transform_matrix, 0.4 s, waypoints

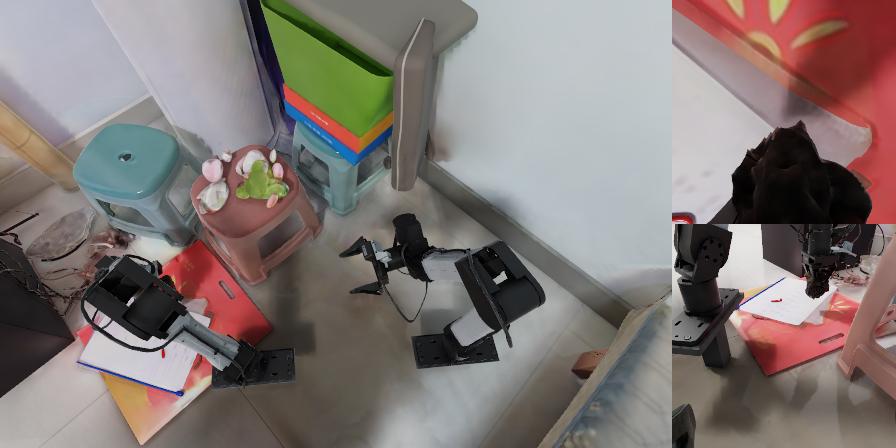R 196 -6 223, -16 97 -18, 99 17 2, 97. L 206 511 90, 4 -5 -100, 40 -91 6, 27. Camera -105 41 1089, 45 -3 -89, -9 -100 -2
right matrix: -0.051 0.986 -0.162 0.196 0.174 0.168 0.970 -0.006 0.984 0.021 -0.180 0.223; gripper: 0.097
left matrix: 0.916 0.401 0.036 0.206 0.402 -0.914 -0.049 0.511 0.013 0.060 -0.998 0.090; gripper: 0.027

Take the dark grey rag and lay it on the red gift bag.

right gripper: 0.098
left matrix: 0.916 0.400 0.003 0.202 0.400 -0.916 -0.001 0.525 0.002 0.003 -1.000 0.069; gripper: 0.024
